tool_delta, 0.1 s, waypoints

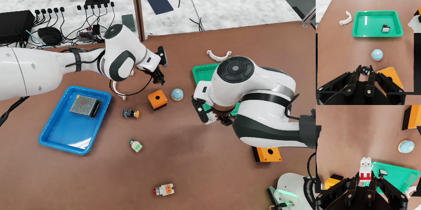R 248 589 230, 22 97 11, -38 -2 92, 38. L 14 624 442, 46 88 8, 14 2 -99, 31. Camera 723, -1 91 42, 100 1 0

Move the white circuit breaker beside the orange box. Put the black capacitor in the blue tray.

R596529486505501513462 L407494440493498509469
